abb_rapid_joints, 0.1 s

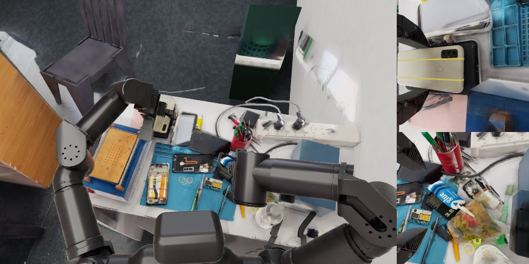R joints -161 -36 126 -138 69 -61 -3, 327 -155 127, 29 2 -96, -95 9 -29, 99. L joints 78 155 81 -57 -39 -60 -47, 608 135 24, 33 -6 -94, 19 98 0, 75. Camera 16 -36 1093, 43 2 -90, 2 -100 -1
T_ROB_R: MoveAbsJ [-161.2,-36.3,126.3,-138.4,69.0,-60.8,-2.5], vmax, fine, tool0;
T_ROB_R: g_MoveTo 98.6;
T_ROB_L: MoveAbsJ [78.4,155.3,80.7,-57.2,-38.6,-60.0,-46.7], vmax, fine, tool0;
T_ROB_L: g_MoveTo 74.7;

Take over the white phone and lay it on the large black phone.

T_ROB_R: g_MoveTo 98.8;
T_ROB_L: MoveAbsJ [78.8,155.0,80.7,-57.3,-39.2,-59.7,-46.2], vmax, fine, tool0;
T_ROB_L: g_MoveTo 54.7;
